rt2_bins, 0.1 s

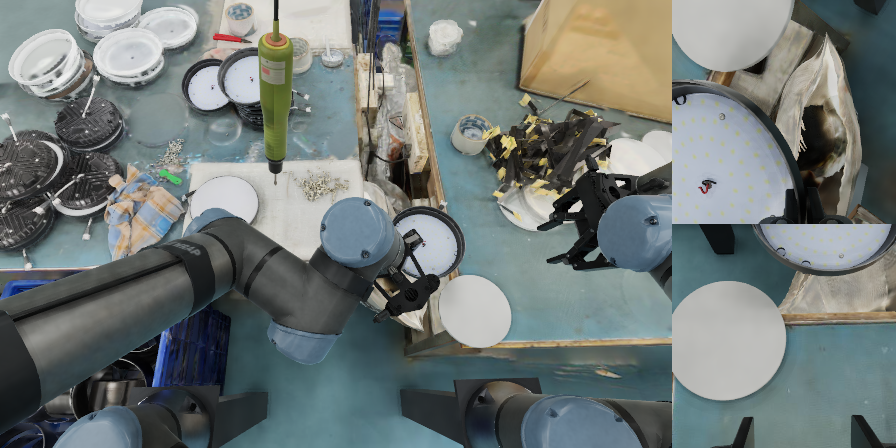R 297 -379 156, 0 31 -95, 100 -1 0, 60. L 287 -112 96, 18 -31 -93, -47 80 -36, 9. Camera 86 14 718, 41 -2 -91, -2 -100 1

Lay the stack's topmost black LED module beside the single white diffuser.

0 128 128 128 128 128 128 81 133 115 123 128 128 136 255
